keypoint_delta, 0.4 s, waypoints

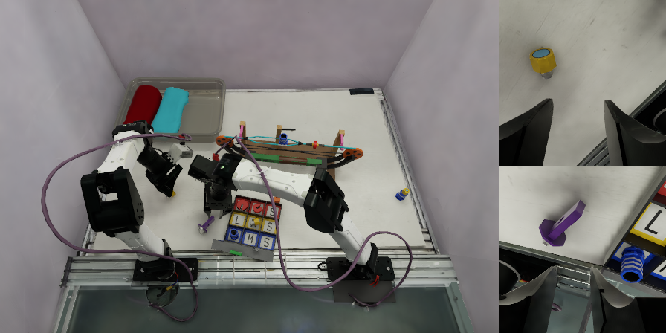R -126 848 328, -25 97 5, 97 25 5, 31. L -293 850 418, 35 94 -6, 61 -28 -75, 47. Camera 944, -2 86 51, 100 2 0

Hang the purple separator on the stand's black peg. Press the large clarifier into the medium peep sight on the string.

R476516526538515486520495435 L549512532402532490384495493
